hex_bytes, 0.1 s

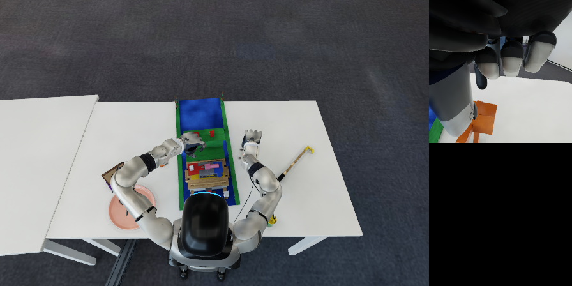R 165 994 605, 2 99 16, -17 16 -97, 29, tips -12 -77 125, -13 -119 124, -1 -83 78, 13 -85 73, 29 -88 66. L -49 911 500, 32 92 -22, 65 -4 76, 26, tips 20 70 133, 19 110 132, 19 80 82, 32 83 74, 44 86 63. Camera 1119, 2 86 51, 100 -2 0

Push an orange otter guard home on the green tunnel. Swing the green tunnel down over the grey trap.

7FB8008038008008009C580080080080080080080080080080080080080080080081C83A7BD8778AB8DDA4B800800800800800800800800800800800800800800800
